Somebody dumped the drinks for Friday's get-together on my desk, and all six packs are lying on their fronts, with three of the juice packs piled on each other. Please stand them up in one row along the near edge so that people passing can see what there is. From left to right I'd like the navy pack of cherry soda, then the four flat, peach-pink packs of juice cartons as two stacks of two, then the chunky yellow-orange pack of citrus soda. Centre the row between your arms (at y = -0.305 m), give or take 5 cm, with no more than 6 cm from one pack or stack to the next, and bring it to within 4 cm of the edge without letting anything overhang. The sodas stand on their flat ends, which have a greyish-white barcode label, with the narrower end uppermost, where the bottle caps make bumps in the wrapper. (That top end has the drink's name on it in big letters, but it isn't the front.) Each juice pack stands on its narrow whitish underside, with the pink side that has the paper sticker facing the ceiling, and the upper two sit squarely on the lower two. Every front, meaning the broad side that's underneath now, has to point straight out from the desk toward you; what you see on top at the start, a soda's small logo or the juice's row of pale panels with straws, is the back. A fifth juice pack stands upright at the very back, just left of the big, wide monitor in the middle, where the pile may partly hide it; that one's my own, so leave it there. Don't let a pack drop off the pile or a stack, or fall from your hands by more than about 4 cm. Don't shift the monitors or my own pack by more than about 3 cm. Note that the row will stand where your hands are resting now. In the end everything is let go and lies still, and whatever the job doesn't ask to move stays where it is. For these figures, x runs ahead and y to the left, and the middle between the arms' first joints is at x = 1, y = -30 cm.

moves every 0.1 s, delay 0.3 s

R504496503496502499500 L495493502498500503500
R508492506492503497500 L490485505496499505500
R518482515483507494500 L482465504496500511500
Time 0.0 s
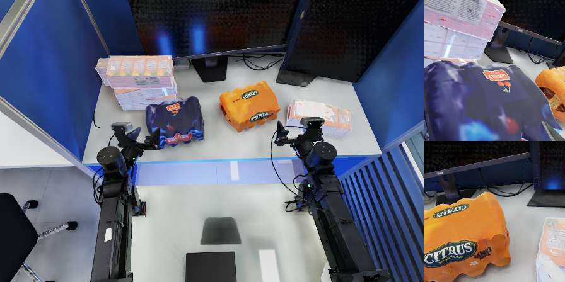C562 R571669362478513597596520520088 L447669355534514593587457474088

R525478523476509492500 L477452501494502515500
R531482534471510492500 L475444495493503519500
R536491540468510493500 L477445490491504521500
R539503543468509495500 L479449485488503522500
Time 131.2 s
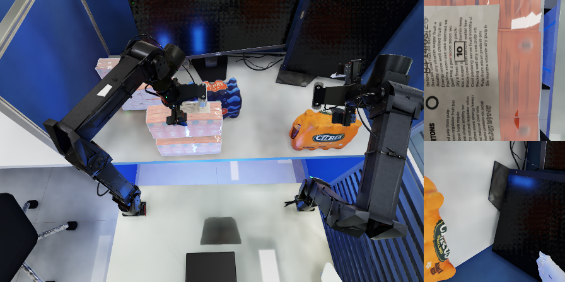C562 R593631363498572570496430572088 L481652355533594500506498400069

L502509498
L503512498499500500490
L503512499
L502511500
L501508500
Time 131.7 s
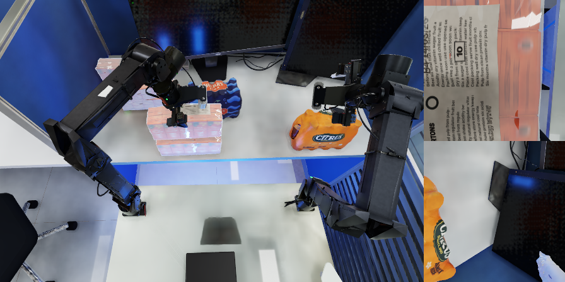C562 R593631363498572570496430572088 L481654354533594499506497400069

L501505500
L501502500
hold
L501501500500500500519
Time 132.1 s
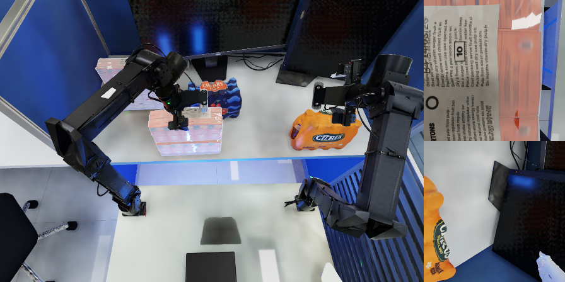C562 R593631363498572570496430572088 L482658354533594499505497400069

L501501499500500500519
L497504500500499502514
L490515500497499508500
L490513500498499508500
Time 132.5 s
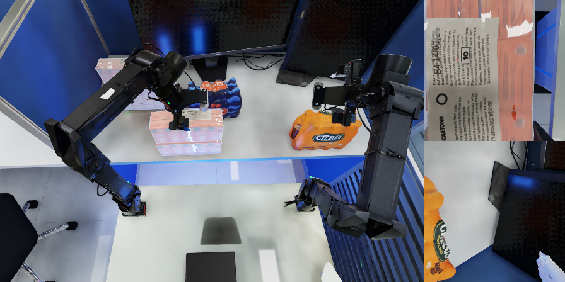C562 R593631363498572570496430572088 L484656354538593501505499400079

L493508499499499505500
L496504499499500503500
L498502500
hold
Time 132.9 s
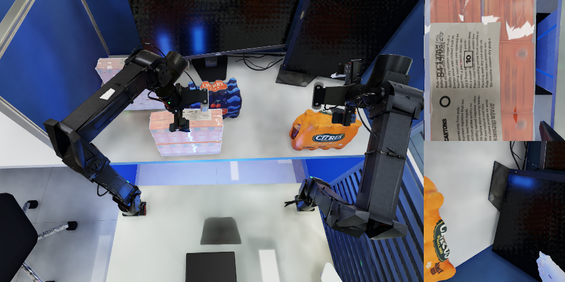C562 R593631363498572570496430572088 L483657354535593500505498400086

hold
hold
L500495500
L500489500
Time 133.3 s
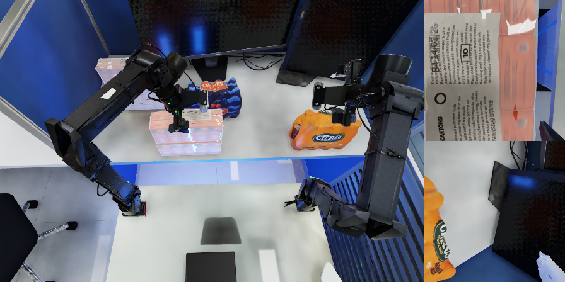C562 R593631363498572570496430572088 L482658354534594499505497400086

L499478501500499500500
L497470501500498500500
L489473510499489500500
L481479519498481501500
L470490535497470501460
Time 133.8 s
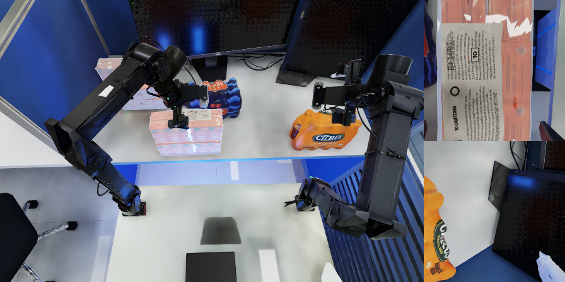C562 R593631363498572570496430572088 L482651355534594501506499400086

L463498545497464500460
L457505551497461501470
L456508554498461500489
L454509554498463499500
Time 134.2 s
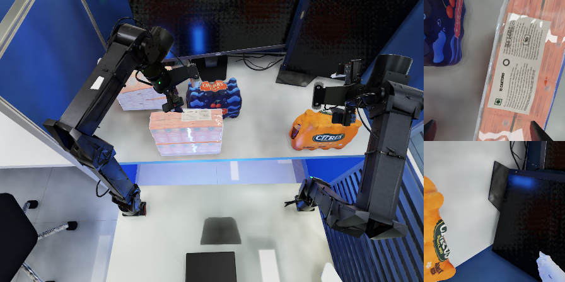C562 R593631363498572570496430572088 L474644365533594509533497406062

L453510553498464499500
L453511552499466498500
L452512552500467498500
L453514553501468497500
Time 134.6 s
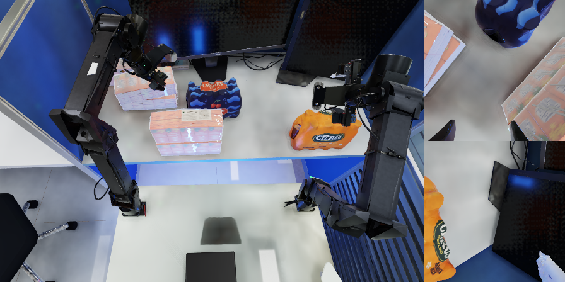C562 R593631363498572570496430572088 L455647385525595519574494433042

L455516553502469496500
L460520555504471496500
L463522556506471496500
L472525557508473496500
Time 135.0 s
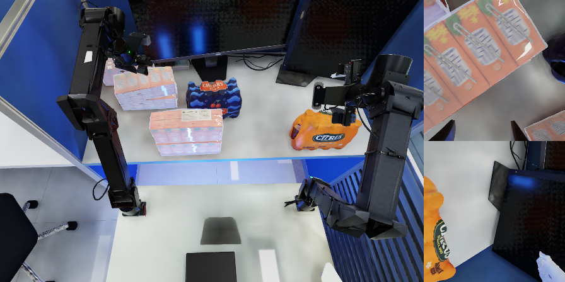C562 R593631363498572570496430572088 L436653405517595527595492470042

L479526557509475496500
L488520544508482497500
L493513531506488497500
L497502517505494499500
